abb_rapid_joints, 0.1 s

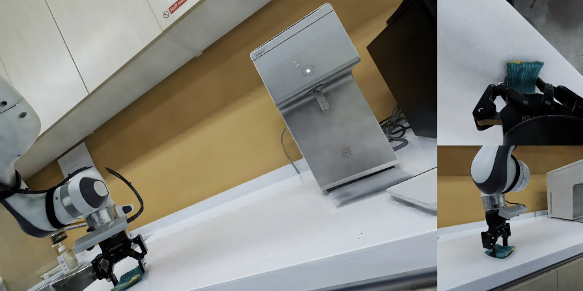R joints 33 20 0 -119 1 141 -4, 492 324 8, 0 0 -100, -58 81 0, 73. Camera 45 -282 210, 93 36 5, 35 -83 -44
MoveAbsJ [33.4,20.5,-0.1,-119.2,1.0,140.6,-3.7], vmax, fine, tool0;
g_MoveTo 73.1;

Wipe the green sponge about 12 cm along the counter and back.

MoveAbsJ [30.5,17.9,-0.8,-123.6,1.5,142.1,-8.0], vmax, fine, tool0;
g_MoveTo 32.7;
